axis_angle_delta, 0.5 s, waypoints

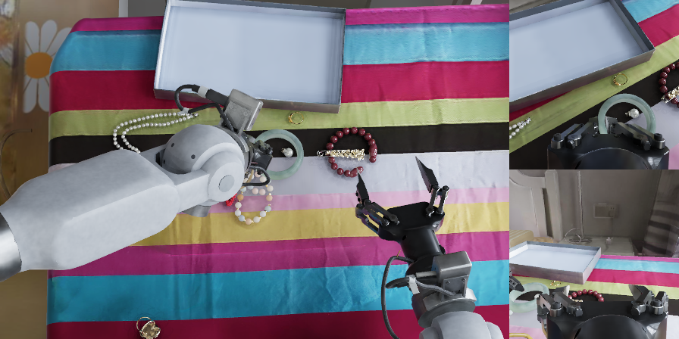R 530 -197 87, 93 17 -32, 17 -99 -1, 88. L 603 -9 16, 43 -25 -87, -50 -87 0, 11. Camera 170 13 1119, 33 -1 -94, -4 -100 0

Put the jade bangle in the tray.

left position: 0.3 -0.1 5.3; rotation: -0.18 -0.98 0.11 0.4; gripper: 0.0
